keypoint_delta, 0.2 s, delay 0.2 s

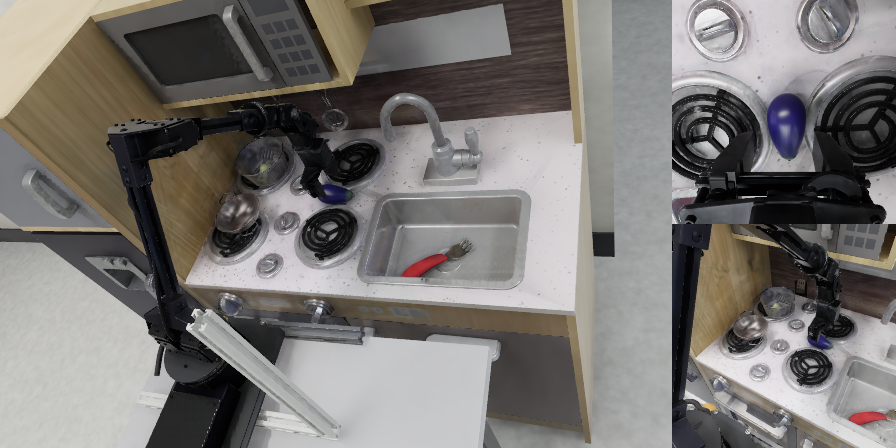R -279 635 675, -1 100 1, 37 0 93, 49. Camera 700, -29 72 64, 93 37 0

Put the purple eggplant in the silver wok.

R497503503500500493503501501
